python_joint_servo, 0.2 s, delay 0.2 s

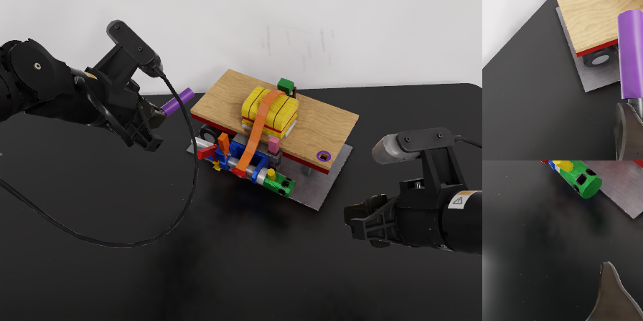R joints 28 70 -34 36 17 -16, 267 -120 140, 51 44 -74, 35 -89 -30, 30. L joints -14 96 -68 -27 32 59, 419 153 166, 53 -37 -76, -73 -66 -18, 11. Camera 14 19 567, 62 2 -78, -1 -100 -3
right.servo_j([0.492, 1.216, -0.587, 0.625, 0.299, -0.286])
right.gripper.move(0.030)
left.servo_j([-0.250, 1.675, -1.192, -0.471, 0.557, 1.037])
left.gripper.move(0.011)

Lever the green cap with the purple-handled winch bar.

right.servo_j([0.445, 1.296, -0.649, 0.783, 0.518, -0.234])
right.gripper.move(0.031)
left.servo_j([-0.403, 1.518, -0.940, -0.426, 0.321, 0.889])
left.gripper.move(0.000)
